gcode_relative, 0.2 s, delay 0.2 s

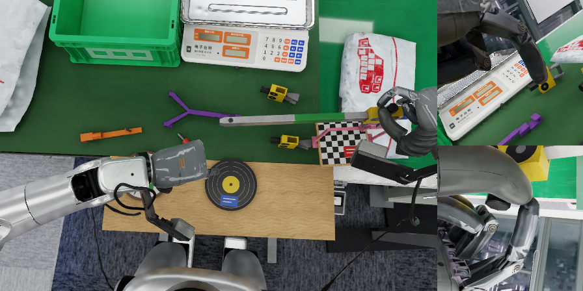R 418 -279 330, 37 37 -85, 90 6 42, 0, tips 59 148 87, 64 132 127, 26 100 80, 22 99 84, 8 124 87. L 296 28 150, 22 -31 -93, -30 88 -36, 67, tips 47 -114 134, 25 -157 151, -11 -109 87, -17 -112 85, -26 -133 88. Camera 209 -22 908, 20 2 -98, 9 -100 0

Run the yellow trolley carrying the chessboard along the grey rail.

T1 G91 G1 X4.2 Y-26.8 Z0.6 A0.2 B-0.3 C-2.0 S0.0
T2 G91 G1 X0.0 Y0.0 Z0.0 A0.0 B0.0 C0.0 S69.8
